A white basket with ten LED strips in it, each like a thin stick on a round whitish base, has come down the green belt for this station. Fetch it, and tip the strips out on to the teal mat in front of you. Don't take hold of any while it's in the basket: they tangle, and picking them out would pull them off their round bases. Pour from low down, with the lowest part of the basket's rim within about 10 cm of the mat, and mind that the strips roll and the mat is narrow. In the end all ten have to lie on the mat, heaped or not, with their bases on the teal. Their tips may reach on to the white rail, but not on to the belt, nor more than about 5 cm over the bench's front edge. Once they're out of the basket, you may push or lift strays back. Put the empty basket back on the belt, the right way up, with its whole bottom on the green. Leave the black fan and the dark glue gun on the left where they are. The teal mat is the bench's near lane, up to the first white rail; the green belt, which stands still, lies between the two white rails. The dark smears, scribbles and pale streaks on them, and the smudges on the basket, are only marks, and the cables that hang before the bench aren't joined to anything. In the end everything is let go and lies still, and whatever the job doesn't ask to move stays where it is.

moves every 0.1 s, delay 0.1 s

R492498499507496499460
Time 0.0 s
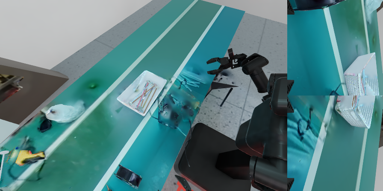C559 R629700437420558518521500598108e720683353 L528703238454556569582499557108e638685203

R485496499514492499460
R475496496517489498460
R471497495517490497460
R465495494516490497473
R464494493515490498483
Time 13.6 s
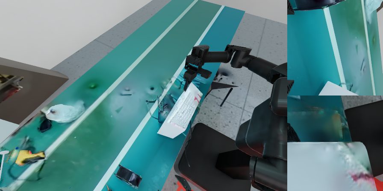C559 R584704380510596474425490435007e658646408 L528703238454556569582499557108e638685203

R501501501494500489493
R501500502495500490493
R502501502495500491493
R503501501495499491493
R504502501495499491493e476480492
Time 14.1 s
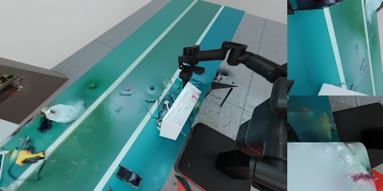C559 R584704379526589462424495436007e647639406 L528703238454556569582499557108e638685203

R506502501496499492493
R507502502497500492493
R508502500497500492493
R508503500498499492493
R510503500498499493493
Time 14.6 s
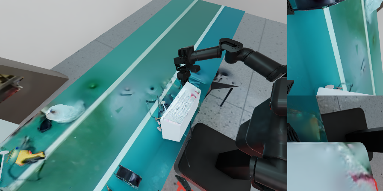C559 R586704377538580454423499436007e637632402 L528703238454556569582499557108e638685203

R511503501498499493493
R512502499497500494493
R514504501500499494493
R514501498498499495493
R513499495498499495493
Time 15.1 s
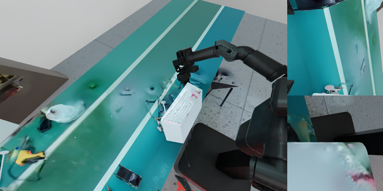C559 R590704375545573450423503436007e630628397 L528703238454556569582499557108e638685203

R513498495499499495493
R513497494498499496493
R511494495498500498493
R510492496498500498493
R509489497e501482501
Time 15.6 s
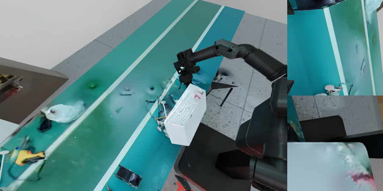C559 R596702371551569448424506435007e630623398 L528703238454556569582499557108e638685203

R509488497e501479501
R507485500
R505483500
R504482501
R503482501
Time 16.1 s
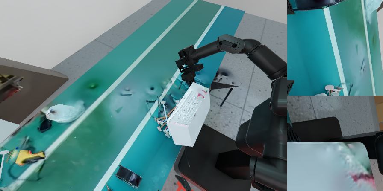C559 R598693369551568448425506434007e632615399 L528703238454556569582499557108e638685203

R502490502
R502497502
R503501502
R502501501
R502501502
R502501502
R502500501
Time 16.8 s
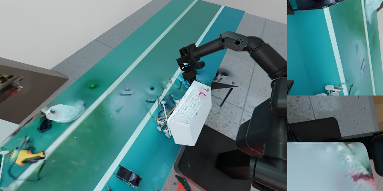C559 R599691369551568448425506435007e633611399 L528703238454556569582499557108e638685203

hold
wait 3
R500488500
R500476500
R495469503502501503493
R492468505504501505493
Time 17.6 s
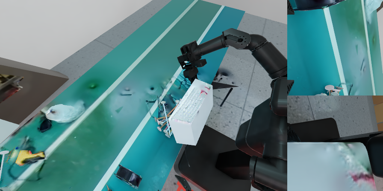C559 R599685369551568448425506435007e635607399 L528703238454556569582499557108e638685203

R487468510507500510493
R483469514509500514493
R481472516510500516493
R480476517511500516493
R479486518511500516493
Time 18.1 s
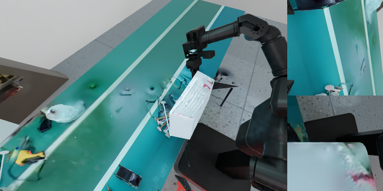C559 R592671375535584458424499435007e641593398 L528703238454556569582499557108e638685203

R477493519510500516493
R476498521510500516493
R474499522510500516493
R472499523510500516493
R471500524510501516493
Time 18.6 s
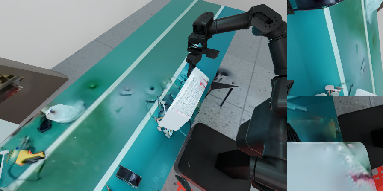C559 R580670386510596475426490434007e646585397 L528703238454556569582499557108e638685203

R470500524510501516493
R470501523510500516493e514502509
R471502522510500516493e516505511
R470503519509500516493
R472503519509499516493
